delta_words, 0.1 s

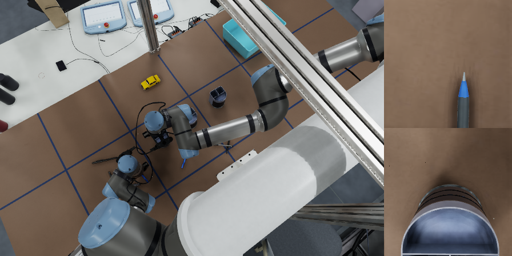R -185 1219 372, -11 98 17, -85 -1 -53, 15. L -275 1346 172, 0 100 0, 74 0 67, 7. Camera 1361, 0 95 30, 100 0 0

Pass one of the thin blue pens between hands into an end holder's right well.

R up 19 tipaway 0 open 1 L up 23 away 1 tipaway 3 cw 6 close 6
